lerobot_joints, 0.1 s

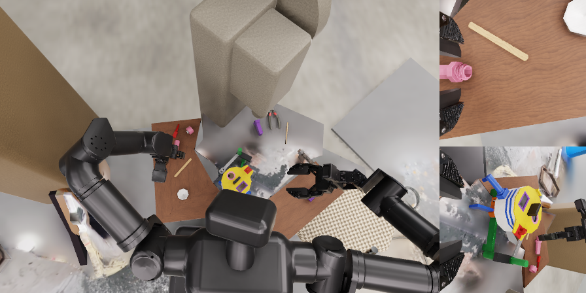R joints 140 -79 -111 -127 -49 -8 43, 280 -199 181, 6 82 -57, 100 -8 0, 54. L joints 52 140 16 -114 -33 -13 -28, 399 275 43, 19 -1 -98, 8 100 0, 42. Camera 20 58 1302, 32 1 -95, 6 -100 1
{"right_j1.pos": 139.5, "right_j2.pos": -79.1, "right_j3.pos": -110.7, "right_j4.pos": -127.4, "right_j5.pos": -48.8, "right_j6.pos": -8.4, "right_j7.pos": 43.0, "right_grip.pos": 66, "left_j1.pos": 52.4, "left_j2.pos": 139.6, "left_j3.pos": 16.4, "left_j4.pos": -114.0, "left_j5.pos": -33.1, "left_j6.pos": -13.0, "left_j7.pos": -27.9, "left_grip.pos": 51}

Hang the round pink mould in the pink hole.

{"right_j1.pos": 139.5, "right_j2.pos": -79.1, "right_j3.pos": -110.7, "right_j4.pos": -127.4, "right_j5.pos": -48.8, "right_j6.pos": -8.4, "right_j7.pos": 43.0, "right_grip.pos": 66, "left_j1.pos": 54.1, "left_j2.pos": 140.1, "left_j3.pos": 16.8, "left_j4.pos": -113.1, "left_j5.pos": -33.6, "left_j6.pos": -12.1, "left_j7.pos": -27.5, "left_grip.pos": 51}
